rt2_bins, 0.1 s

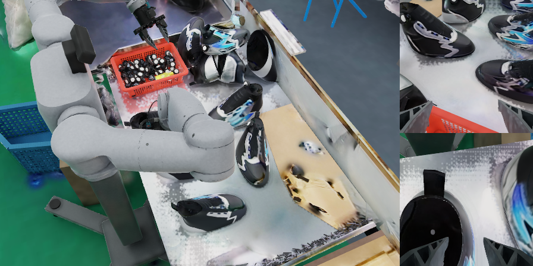R 225 -7 130, -12 24 -96, 22 95 21, 30. L 349 368 233, 28 -69 -67, -93 -38 0, 57. Camera 67 -703 1146, 23 54 -81, 92 -38 0

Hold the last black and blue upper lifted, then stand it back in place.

0 129 127 132 128 128 128 162 128 128 128 128 128 128 76
